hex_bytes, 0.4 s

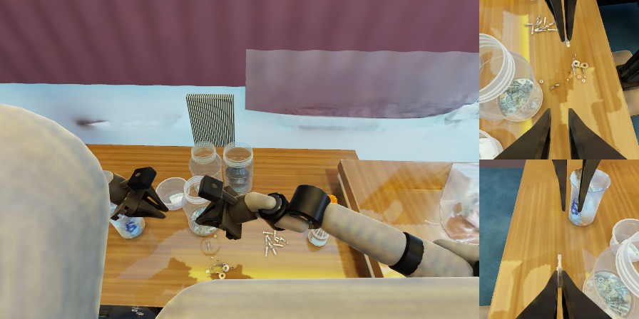R -90 487 281, -86 51 4, 5 1 100, 3. L -184 483 301, 74 67 -9, -14 2 -99, 15. Base. Camera 672, 0 71 70, 100 0 0

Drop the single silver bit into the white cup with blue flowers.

800800800800800800FFFA378A58E68A9ABE723D25800800800
